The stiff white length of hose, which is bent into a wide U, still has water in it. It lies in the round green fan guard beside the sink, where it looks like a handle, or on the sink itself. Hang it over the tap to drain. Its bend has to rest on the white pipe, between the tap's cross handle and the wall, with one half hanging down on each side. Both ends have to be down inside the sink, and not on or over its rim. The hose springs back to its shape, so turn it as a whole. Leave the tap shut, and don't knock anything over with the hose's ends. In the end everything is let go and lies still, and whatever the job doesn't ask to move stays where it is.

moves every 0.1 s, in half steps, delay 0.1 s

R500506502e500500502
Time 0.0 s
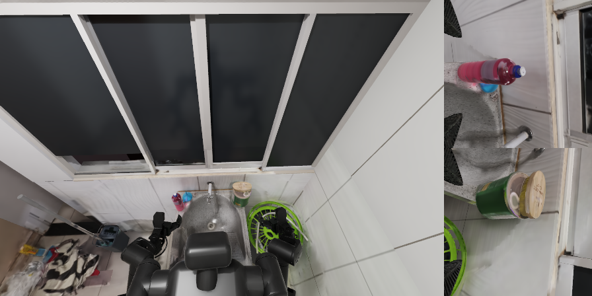C549 R570781369476559577596501528095e562770250 L424779362503556582600500496095e409768240

R503520508496502502500e500502506
R505544514492502505500e503502512
R506560524492502507500e505504516
R508580530489504509500e505504522
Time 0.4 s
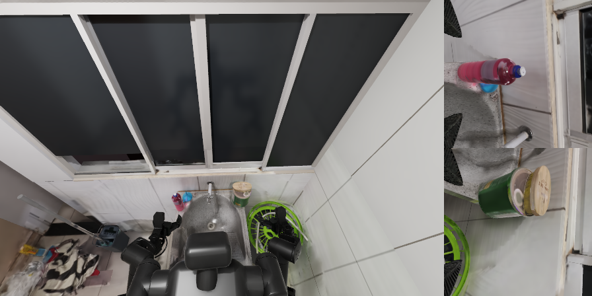C549 R570787371476561575596504527095e562770252 L424779362503556582600500496095e409768240

R508598530485506509500e506506528
R504608532485508511500e506506532
R504620528483510513500e508504532
R505630522481510511500e508504536
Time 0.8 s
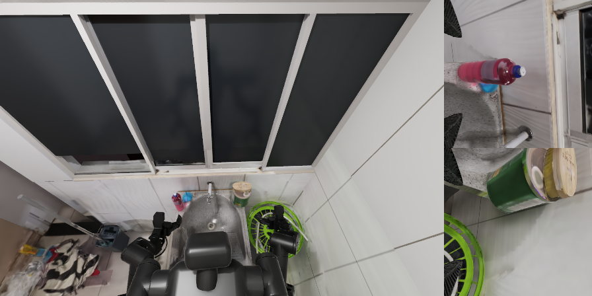C549 R572808377475567570597514521095e563771257 L424779362503556582600500496095e409768240

R505634516479512511500e509504539
R503636508477514514500e509502541
R504636500477516512500e511502541
R505632490477518510500e509500539
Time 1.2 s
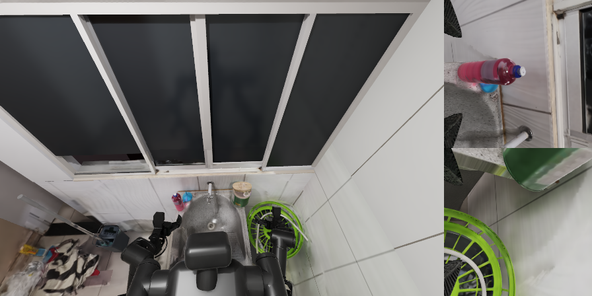C549 R573837379475575561596525508095e565772264 L424779362503556582600500496095e409768240

R505628480475518510500e509500538
R508620471474518508500e509498538
R510610465476520506500e508498534
R509598461478520503500e506498530
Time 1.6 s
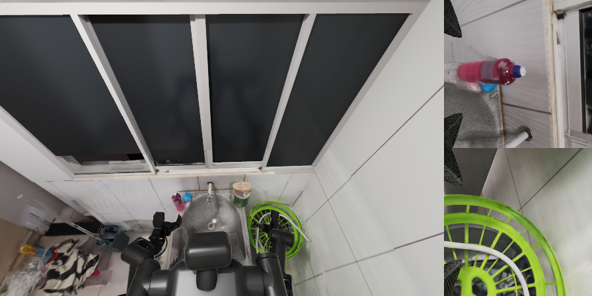C549 R575863374478584550595531489095e567772271 L424779362503556582600500496095e409768240

R509586457478516502500e506498528
R509570461482514501500e506496526
R510552467486512501500e505498520
R508538473488510501500e503498514
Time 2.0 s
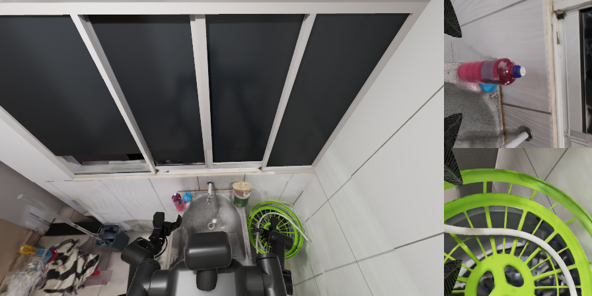C549 R577880365483590540592530474095e568771276 L424779362503556582600500496095e409768240

R505522486494506500500e503498510
R502506498e500500504
hold
hold
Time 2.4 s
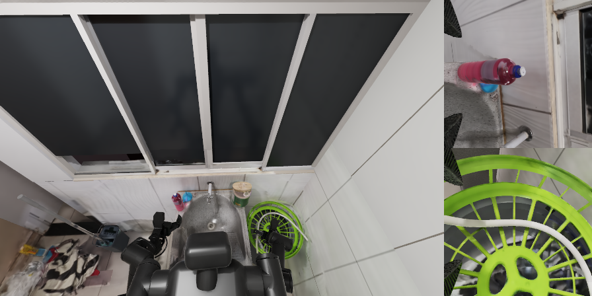C549 R578884362484591537591529469095e568771278 L424779362503556582600500496095e409768240

hold
hold
R495520508498498496460
R489540515495498492460
R483528513496498496460
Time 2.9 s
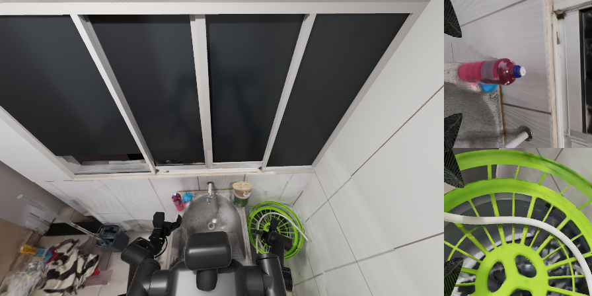C549 R578886362486592536592526469083e568771280 L424779362503556582600500496095e409768240

R485522515498498496460
R495526514498498494473
R489528509496498496483e503490542
R493522511498498496492e507488538
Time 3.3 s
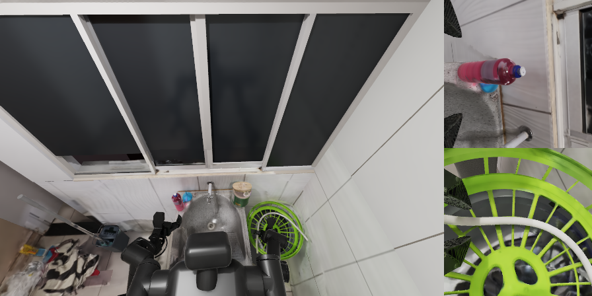C549 R576892365488593534593522470037e566770288 L424779362503556582600500496095e409768240

R504514506498496496500
R502510504
R501510508
R500510506
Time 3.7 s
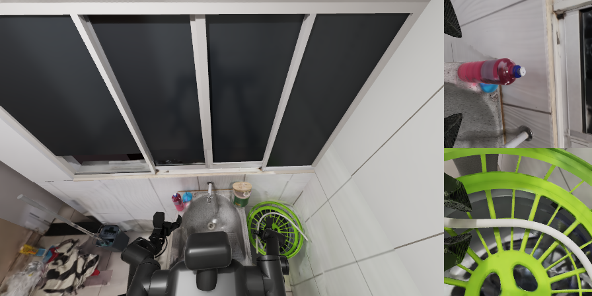C549 R575895366489594533593521471032e566768294 L424779362503556582600500496095e409768240

R498510506
R496510504
R494510504
R494506504
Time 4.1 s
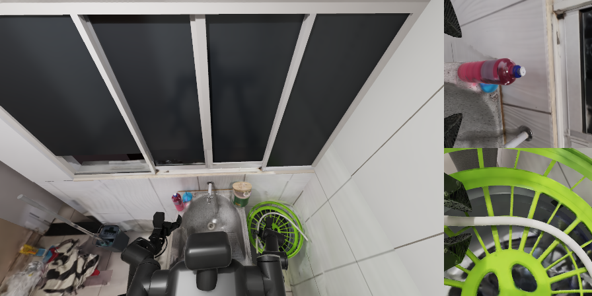C549 R576898367490594533593520471032e566766298 L424779362503556582600500496095e409768240

R496502502
hold
hold
hold
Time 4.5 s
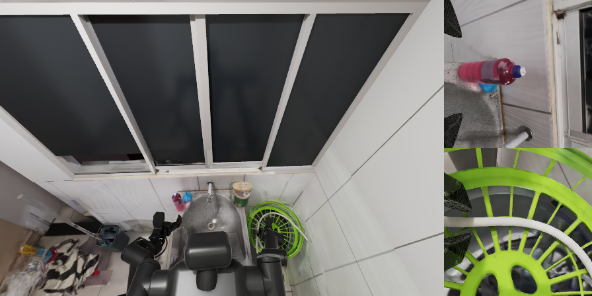C549 R575898367490594533593521471032e565766301 L424779362503556582600500496095e409768240

hold
R498500500500500500468
R498500500500500500468
R500500500500500500477
R500500498500500500487
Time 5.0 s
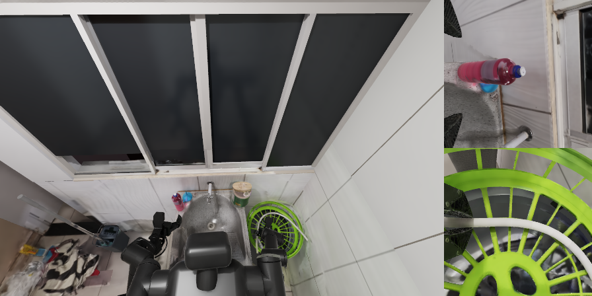C549 R575898367489594533593521471013e565766301 L424779362503556582600500496095e409768240

R500500498500500500487
R500502498500500500487
hold
hold
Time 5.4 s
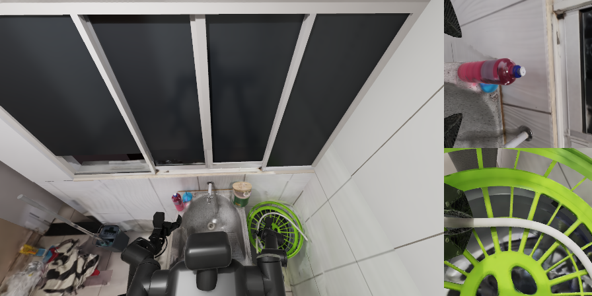C549 R575898367490594533593521471013e565766301 L424779362503556582600500496095e409768240

hold
hold
R502488500504498498490
R504476498508494495490
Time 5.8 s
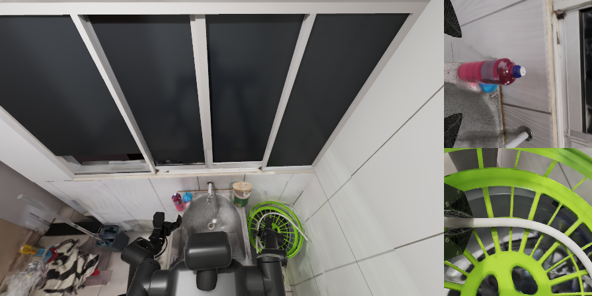C549 R575897368490594533594521471013e565766299 L424779362503556582600500496095e409768240

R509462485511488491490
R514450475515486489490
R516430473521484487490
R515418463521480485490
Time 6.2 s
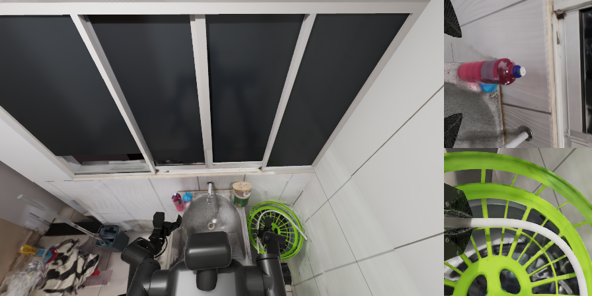C549 R575887368491590543597518482013e568770280 L424779362503556582600500496095e409768240

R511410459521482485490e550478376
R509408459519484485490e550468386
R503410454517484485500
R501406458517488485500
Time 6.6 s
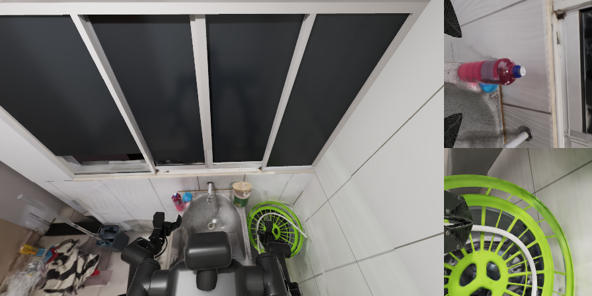C549 R575867363494583556599510496000e576767257 L424779362503556582600500496095e409768240

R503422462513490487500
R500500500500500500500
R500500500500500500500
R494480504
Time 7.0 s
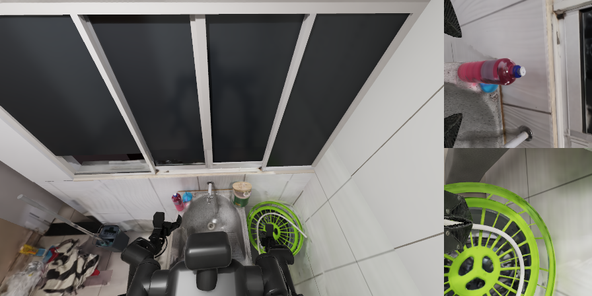C549 R575858359495579560600505501000e578763246 L424779362503556582600500496095e409768240

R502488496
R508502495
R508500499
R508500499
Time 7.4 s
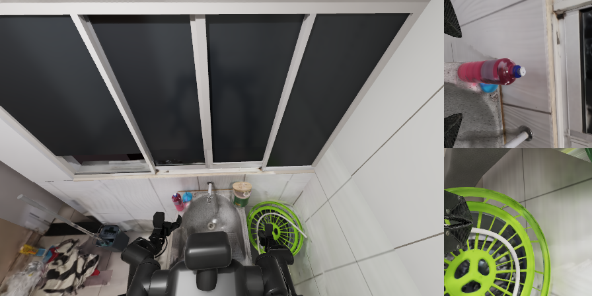C549 R573856359494578562600505502000e578763246 L424779362503556582600500496095e409768240

R510518501498502498532
R508536505494502498532
R503552512490504501526
R499560518490506501510
R500566522490506499500
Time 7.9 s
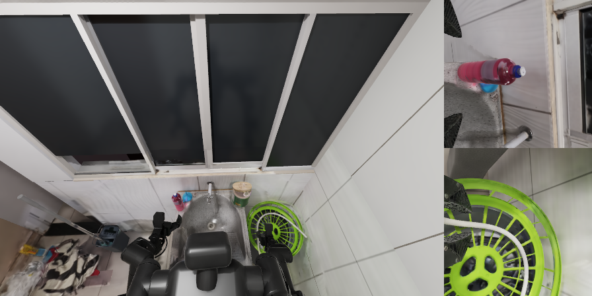C549 R576864360497582557600504500029e577765251 L424779362503556582600500496095e409768240

R500568524488506499500
R498554522490504501500
R498552524490504501500
R500562524486506501500
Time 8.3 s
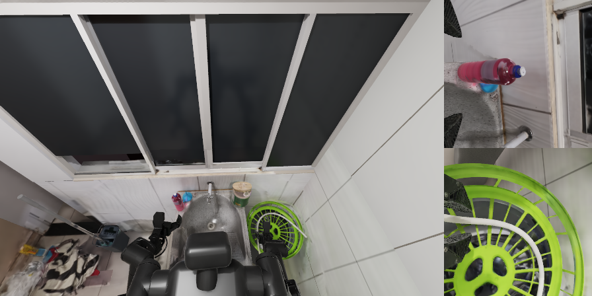C549 R577878362500587550600503495030e573769263 L424779362503556582600500496095e409768240

R496554526488506501500
R494544530490506501500
R494542526490504501500e487498579
R494536524490504501500e491494575
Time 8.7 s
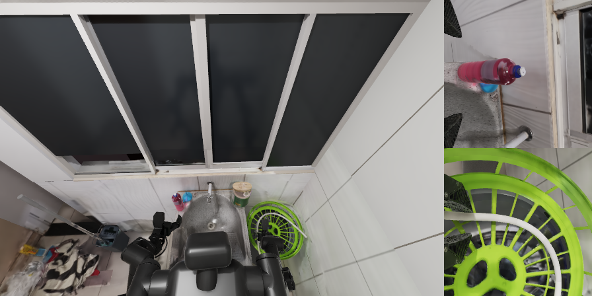C549 R577890365502591541600502491030e569770277 L424779362503556582600500496095e409768240

R501518520
R501512520
R497516514
R495518510
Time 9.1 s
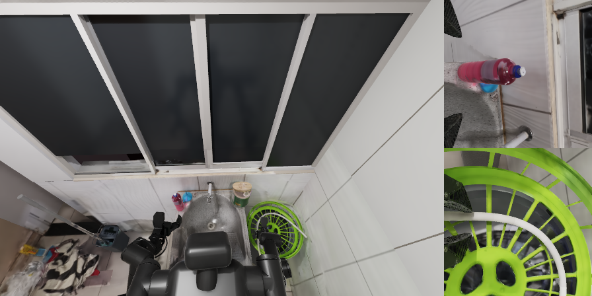C549 R578895367503592538599501489030e568769287 L424779362503556582600500496095e409768240

R495514512
R495510512
R495504508
R495504508
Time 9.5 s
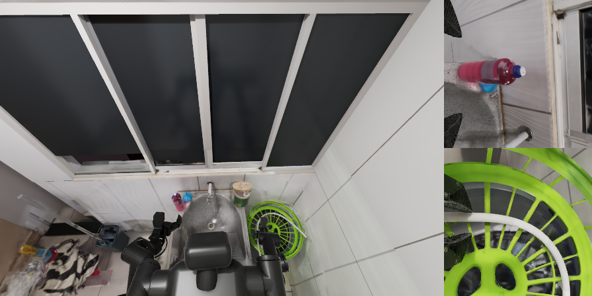C549 R578898368503593538599501489030e565769293 L424779362503556582600500496095e409768240

R497508508
R495510508
R495508510
R495504508
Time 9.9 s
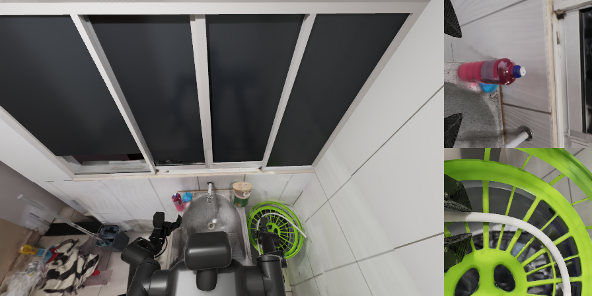C549 R578899369503593538599501489030e564768297 L424779362503556582600500496095e409768240

R494500506
R494498504
R494498502
R496500500
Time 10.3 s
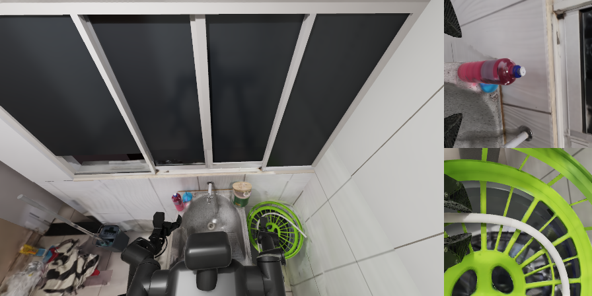C549 R577899370503592538599502489030e563767299 L424779362503556582600500496095e409768240

hold
hold
R498498504
R498498504
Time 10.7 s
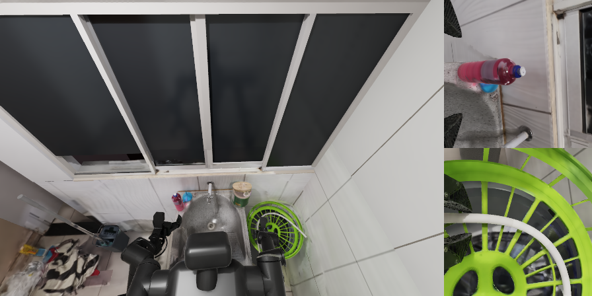C549 R577900370503593538599502489030e563767299 L424779362503556582600500496095e409768240

hold
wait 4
R500500500500500500469
R500500500500500500469
R500500500500500500478
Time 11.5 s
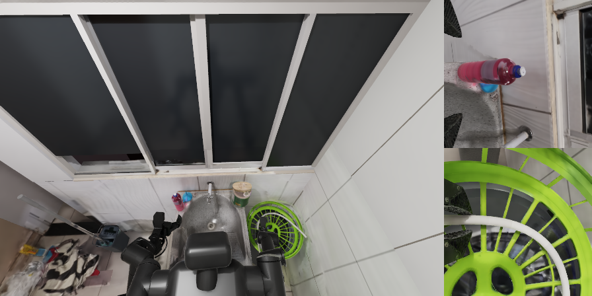C549 R577900370502592538599502489017e563767299 L424779362503556582600500496095e409768240

R500500500500500500487
R500500500500500500487
R500500500500500500487
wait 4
R500490498
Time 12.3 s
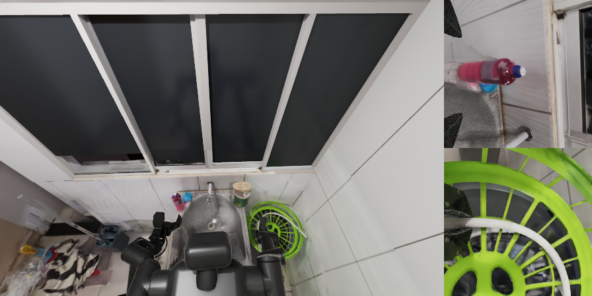C549 R577900370502592538599502489013e563767298 L424779362503556582600500496095e409768240

R500480498502500500490
R508470493510496495490
R511466485514496493490
R510460477515494491490
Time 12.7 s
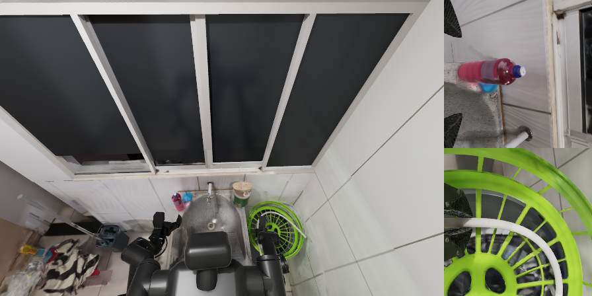C549 R576894372503590543600501491013e566769289 L424779362503556582600500496095e409768240

R510456477517494491490
R508454477517494491490
R508452477517494491490e535490425
R509458479516494493490e534486440
